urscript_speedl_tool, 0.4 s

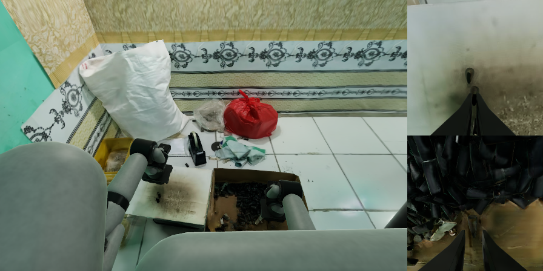R 249 784 325, 1 99 10, 99 0 -12, 18. L -170 665 419, 3 98 22, 98 2 -22, 5. Base. Camera 818, -1 71 70, 100 1 0

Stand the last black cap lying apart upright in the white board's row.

speedl(in_tool([0.004, -0.001, 0.015, 0.02, -0.07, -0.17]), a=5) # right
rq_move(202) # right
speedl(in_tool([-0.008, -0.006, 0.018, 0.00, 0.00, -0.01]), a=5) # left
rq_move(254) # left
set_base([0.000, 0.000, 0.000])
